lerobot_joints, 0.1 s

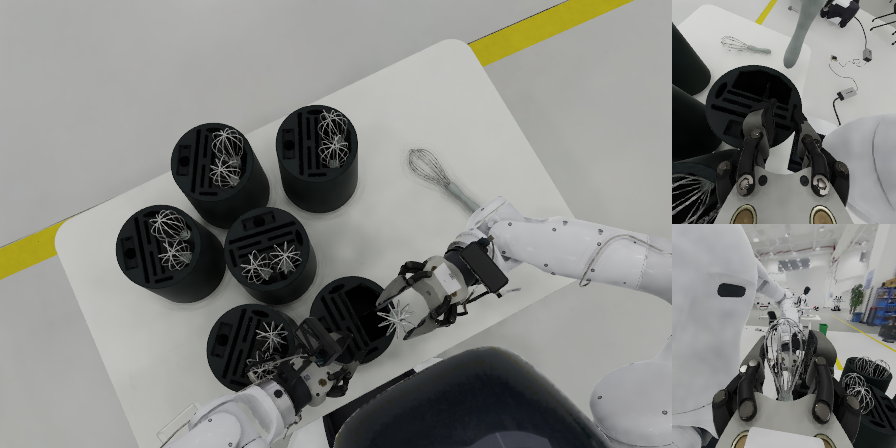R joints -56 -26 29 -113 -60 -51 -50, 230 -58 414, -19 90 39, 98 20 1, 51. L joints 38 -25 3 -131 34 -4 -8, 215 6 239, 15 -88 -45, -93 -27 23, 21. Camera 225 34 1227, 19 -9 -98, -42 -91 0
{"right_j1.pos": -55.8, "right_j2.pos": -26.3, "right_j3.pos": 28.6, "right_j4.pos": -112.6, "right_j5.pos": -59.5, "right_j6.pos": -51.2, "right_j7.pos": -50.2, "right_grip.pos": 42, "left_j1.pos": 38.3, "left_j2.pos": -25.0, "left_j3.pos": 2.9, "left_j4.pos": -130.6, "left_j5.pos": 34.4, "left_j6.pos": -4.3, "left_j7.pos": -7.6, "left_grip.pos": 17}

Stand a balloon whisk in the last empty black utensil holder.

{"right_j1.pos": -53.2, "right_j2.pos": -27.8, "right_j3.pos": 25.3, "right_j4.pos": -111.9, "right_j5.pos": -61.0, "right_j6.pos": -50.2, "right_j7.pos": -52.6, "right_grip.pos": 8, "left_j1.pos": 38.3, "left_j2.pos": -25.1, "left_j3.pos": 3.0, "left_j4.pos": -130.2, "left_j5.pos": 34.2, "left_j6.pos": -4.2, "left_j7.pos": -8.1, "left_grip.pos": 18}
